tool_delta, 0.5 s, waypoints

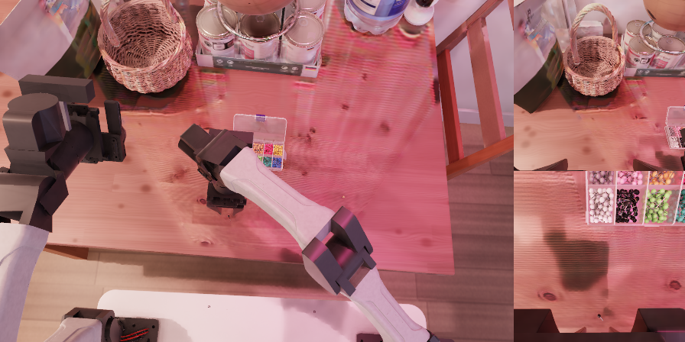R -57 895 198, 0 100 1, 100 0 -9, 26. L -266 676 288, 7 62 78, 100 0 -8, 74. Camera 933, 1 95 31, 100 -1 0

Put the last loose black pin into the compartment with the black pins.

R495501524498499499499 L500500500500500500500
